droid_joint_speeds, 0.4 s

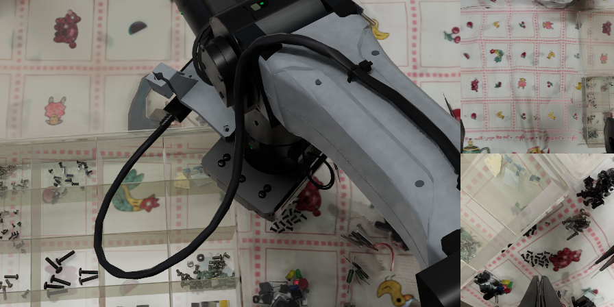R joints 26 100 71 -63 0 -21, 269 -95 65, -3 -2 -100, 74 -67 -1, 3. L joints 13 78 97 -84 5 12, 276 278 294, 45 1 -89, 0 -100 -2, 98. Camera 15 -52 825, 34 -1 -94, -4 -100 0

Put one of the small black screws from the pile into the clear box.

[0.01, -0.01, -0.04, 0.04, 0.01, 0.01, 0.99, 0.00, 0.00, 0.00, 0.00, 0.00, 0.00, 0.00]
